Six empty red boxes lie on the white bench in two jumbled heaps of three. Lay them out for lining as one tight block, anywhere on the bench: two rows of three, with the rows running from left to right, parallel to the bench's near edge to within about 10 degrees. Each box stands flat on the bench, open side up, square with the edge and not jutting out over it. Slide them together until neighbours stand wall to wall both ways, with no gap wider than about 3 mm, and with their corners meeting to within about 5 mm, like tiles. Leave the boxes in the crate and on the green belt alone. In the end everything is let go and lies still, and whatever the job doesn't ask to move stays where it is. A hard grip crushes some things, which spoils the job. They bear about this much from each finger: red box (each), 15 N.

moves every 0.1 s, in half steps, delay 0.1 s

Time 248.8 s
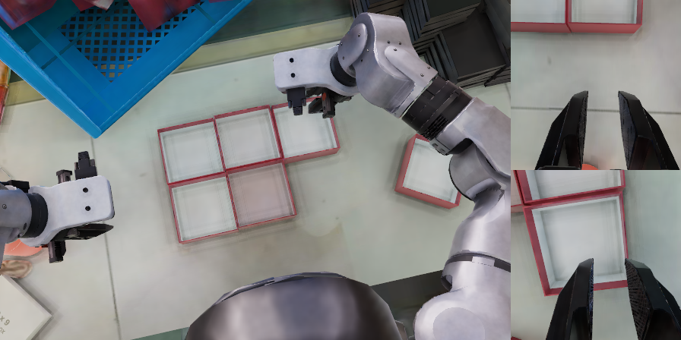C578 R519661306467594498499502600021e561613273 L452652266543590509521499402022e427599217

R517480466505536523500
R519480468505538523500
R523478469509538522500
R525478469509538522500
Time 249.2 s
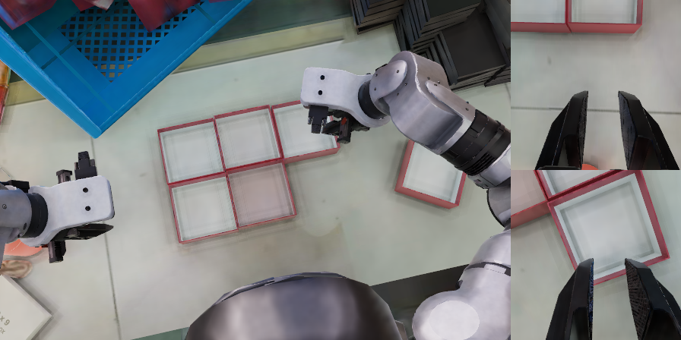C578 R524661299458590507522503598021e571617264 L452652266543590509521499402022e427599217

R535478467511538520500
R544476466513538520500
R552478465514530516500
R557476468514524514500
